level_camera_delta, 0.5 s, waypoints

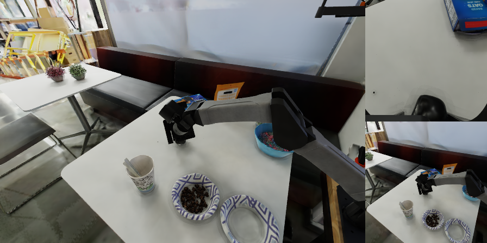R -29 487 501, -20 72 66, 95 -2 31, 65. Camera 509, -2 60 80, 100 3 0

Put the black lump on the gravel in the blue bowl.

R501498505501502500472
